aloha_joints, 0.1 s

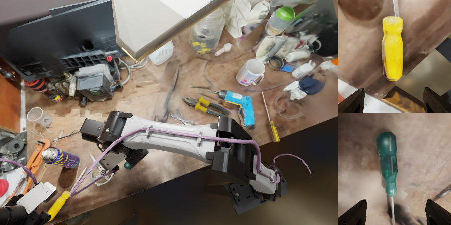R joints 56 131 115 -70 1 -58, 257 70 101, 5 4 -100, 91 41 6, 58. L joints 27 75 43 -58 0 76, 168 395 88, 0 0 -100, -76 -65 0, 58. Camera 97 -9 700, 39 -14 -91, -34 -94 0
[0.464, 1.300, 0.745, -1.020, -0.007, 1.329, 0.65, 0.983, 2.287, 2.000, -1.227, 0.015, -1.009, 0.65]

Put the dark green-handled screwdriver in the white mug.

[0.464, 1.300, 0.745, -1.020, -0.007, 1.329, 0.64, 1.001, 2.348, 2.078, -1.301, 0.004, -1.045, 0.64]
